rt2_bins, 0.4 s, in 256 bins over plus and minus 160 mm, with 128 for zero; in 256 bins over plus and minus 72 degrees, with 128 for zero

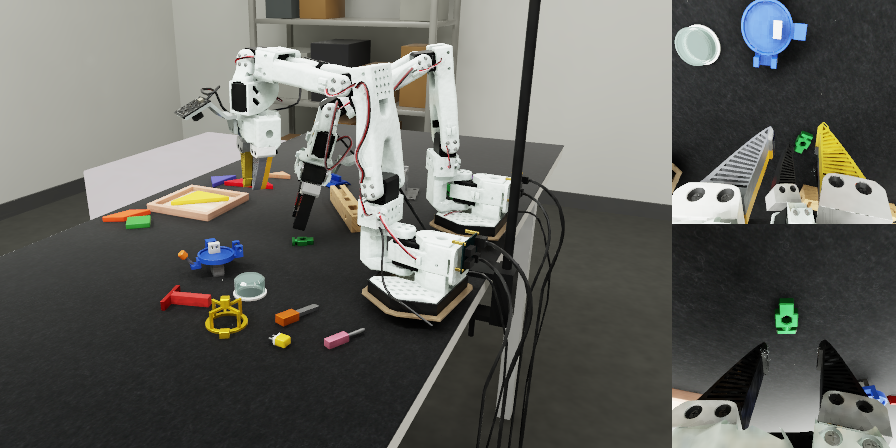R 193 20 42, 24 16 -96, -53 85 1, 28. L 221 81 111, 3 0 -100, 81 -59 2, 24. Camera -224 738 340, 42 -84 -35, -89 -45 0

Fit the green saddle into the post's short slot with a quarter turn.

0 122 119 119 128 128 128 190 128 128 128 128 128 128 201
